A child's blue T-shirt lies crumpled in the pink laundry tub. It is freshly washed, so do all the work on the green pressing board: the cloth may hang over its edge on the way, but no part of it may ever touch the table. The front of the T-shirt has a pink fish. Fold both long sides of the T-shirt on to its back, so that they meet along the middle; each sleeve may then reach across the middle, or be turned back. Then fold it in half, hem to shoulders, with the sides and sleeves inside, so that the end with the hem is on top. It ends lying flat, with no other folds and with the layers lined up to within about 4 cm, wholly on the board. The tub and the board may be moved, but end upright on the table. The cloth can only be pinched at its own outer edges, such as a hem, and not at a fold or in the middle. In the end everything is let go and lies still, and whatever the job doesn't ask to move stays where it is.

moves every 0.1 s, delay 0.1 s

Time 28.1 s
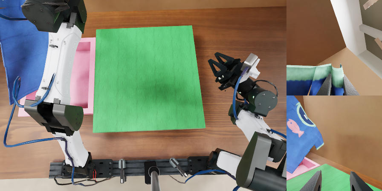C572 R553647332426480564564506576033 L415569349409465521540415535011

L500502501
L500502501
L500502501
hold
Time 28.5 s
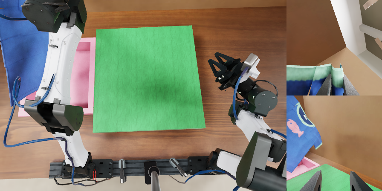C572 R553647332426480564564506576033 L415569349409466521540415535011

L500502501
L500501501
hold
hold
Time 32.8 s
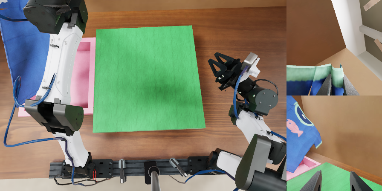C572 R554648332427483566565512575033 L416570348408465521540413530011

R524509486493510489500 L539525508491505507490
R528512485492511488500 L541522507489507512490
R520503487500507486500 L529509499494506511490
R521498488502506484500 L526490482501509513490
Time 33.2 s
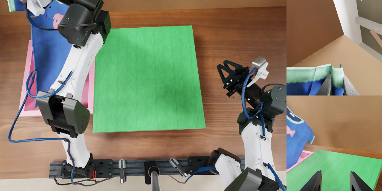C572 R563653329437500577575525562033 L430583355412463531546418534011

R526504488496508485500 L528481473504512515490
R532506486494510483500 L535481471506516517490
R533502487496509480500 L541485474506518517490
R524497493502505480500 L528488481506513513490
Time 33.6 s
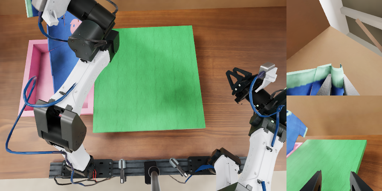C572 R572658324446518582582532547033 L441584351423453544562428531011

R524500496502505481500 L528494483505513511490
R525506495497506485500 L530499482503514510490
R527508494494508488500 L531501480502514508490
R528507495494508488500 L532501479502514507490
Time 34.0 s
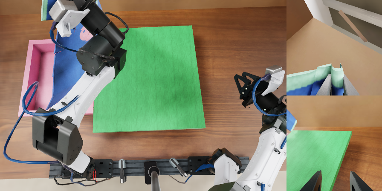C572 R579659321456530585589523538033 L452587349437446556574436522011

R528507494493508489500 L532504479502514507490
R529509494491508490500 L533507480501515507490
R529509493491508490500 L533509481500514506490
R530509493491509490500 L532510481499513505490
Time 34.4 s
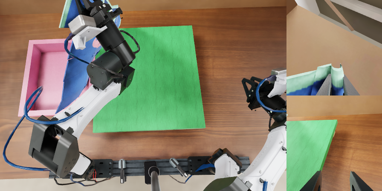C572 R586662318467543584594519527033 L464593345451444567581443513011

R530509493490509491500 L533512482497512505490
R529510492489509492500 L531516484494508503490
R529510492489509492500 L529518485492505500490
R529511491489509492500 L526522487489502499490
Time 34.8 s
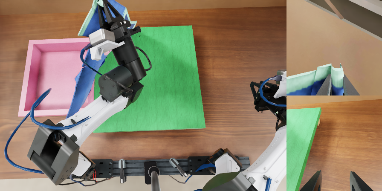C572 R594664315480555581598514515033 L477599342463447576585447504011

R522508494492507495500 L514518492490498500490
R522508494492507495500 L514524495487496500490
R523508493491508496500 L519531497485496500490
R526509491489509495500 L527536496483497500490
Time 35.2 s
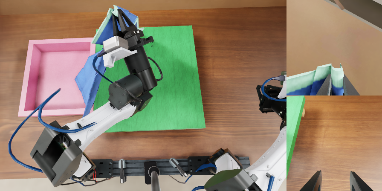C572 R601667313490564576599508506033 L485604338465454582585447507011

R521508493492507496500 L517527497487496500490
R522508493492507496500 L515525497487495499490
R523509492491508496500 L517524496487495498490
R526510491489510496500 L525528494485496497490
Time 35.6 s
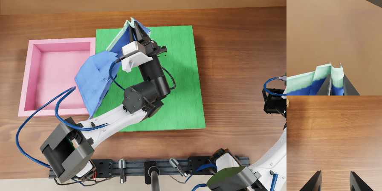C572 R607669310500572570600503497033 L494614338465466587585450515011

R521508492491508497500 L517522495488496498490
R514505495495505499500 L516522496489496499490
R508503498498503500500 L518524498489496500490
R505502500 L526529497489497502490
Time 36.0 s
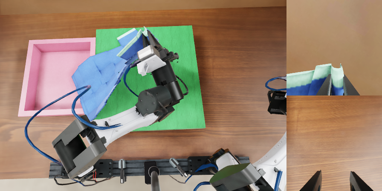C572 R612671308507577563600498491033 L502622336464477590585451522011

R504501500 L519523498491497502490
R503501501 L519523498492498504490
R503500501 L520522499493499504490
R501499502 L527526499493501505490
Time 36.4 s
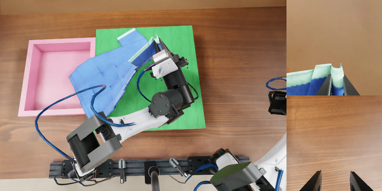C572 R613672308508578562599498490033 L510630336464484592586456526011

L521521500495500505490
L521521500496500504490
L523523500495500505490
L529528500494501507490
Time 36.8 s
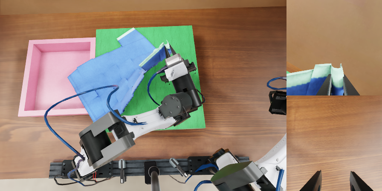C572 R613672308508578562599498489033 L518638336467486593589463526011

L522521499495500505490
L522521500495501505490
L524523500494501505490
L529527500495502504490
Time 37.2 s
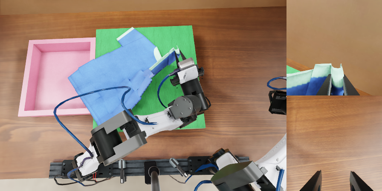C572 R613672308507578563599499490033 L527647336470489595593473526011

L521521499497501501490
L522522502497502501490
L524521505496502502490
L530524507496504501490
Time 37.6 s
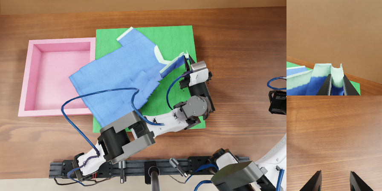C572 R613672308507578563599499490033 L535655337474492596596484525011

L522518504498503497490
L523516507500504496490
L528516510500505497490
L534521514499506501490
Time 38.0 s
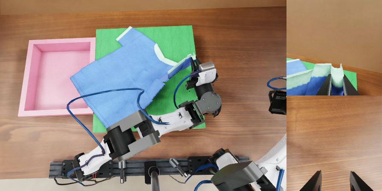C572 R613672308507578563599499490033 L543662339477496597597490523011

L526518511499505500490
L525517511499505500490
L528516513499505500490
L531519515499505501490
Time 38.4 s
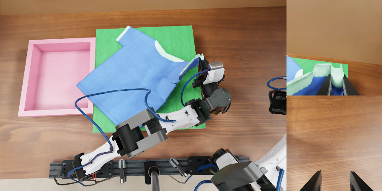C572 R613672308507578563599499490033 L552669343483498598598496517011

L525518512499504501490
L521516510499504501490
L519511509499503500490
L517509509500503500490
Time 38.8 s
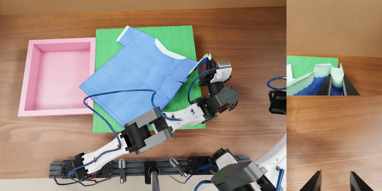C572 R613672308507578563599499490033 L560676346488500599599501512011

L514509508
L511510507500502500490
L509508507499501501490
L508506506
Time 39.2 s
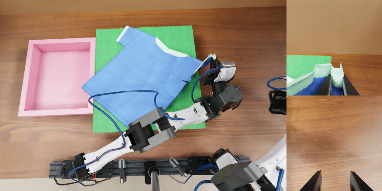C572 R613672308507578563599499490033 L565679348491501600600502509011

L507504506500501499490
L506505506
L506507506500500500490
L504506506
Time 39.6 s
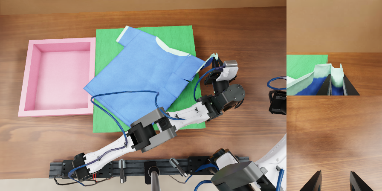C572 R613672308507578563599499490033 L568680349492501600600503508011

L501504505
L499502504
L499501504
L499501504
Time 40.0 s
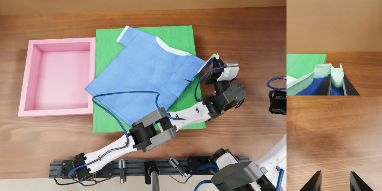C572 R613672308507578563599499490033 L569681349492502600600504508011

L499501504
L498502503
L498502503
L498501503
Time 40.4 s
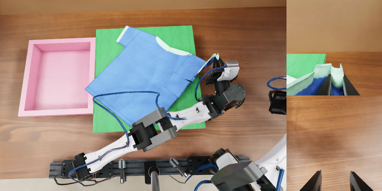C572 R613672308507578563599499490033 L569681349492501600600503508011

L498500502
L498499501
hold
hold
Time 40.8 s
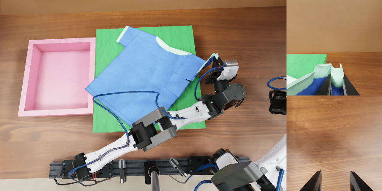C572 R613672308507578563599499490033 L569682350492501600600503508011

hold
L488484486499496500490
L476468472497492499490
L464453476496488497490
L457429484499486488490
L467433490503488484490
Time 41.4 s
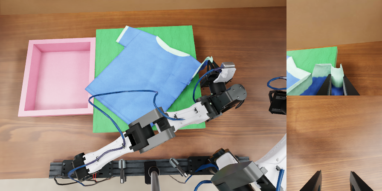C572 R613672308507578563599499490033 L562681346485508599598516513011

L469446500504489482490
L468462512502489486490
L463463521500489487490
L470460517503491485490
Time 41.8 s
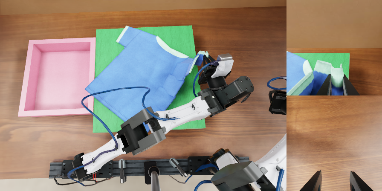C572 R613672308507578563599499490033 L554671347477513596597512522011

L471463517502492480490
L470469516498493481490
L470469520498493477490
L469480526498492473490
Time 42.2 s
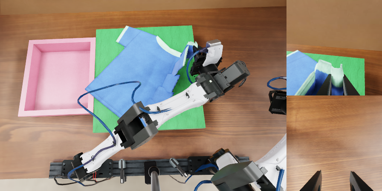C572 R613672308507578563599499490033 L544665354470520593595507530011

L469498527495492474490
L478508521494495479490
L481519520493495479490
L481524519490496480490
